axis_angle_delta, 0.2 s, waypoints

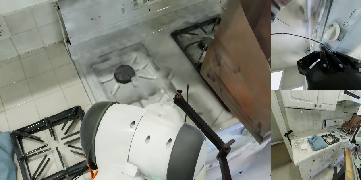R 449 29 -44, 54 -5 -84, 40 89 20, 0. Camera 19 -39 1013, 46 31 -83, 56 -83 0

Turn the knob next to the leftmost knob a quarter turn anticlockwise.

position: 0.1 0.0 0.3; rotation: 0.12 -0.92 0.37 0.2
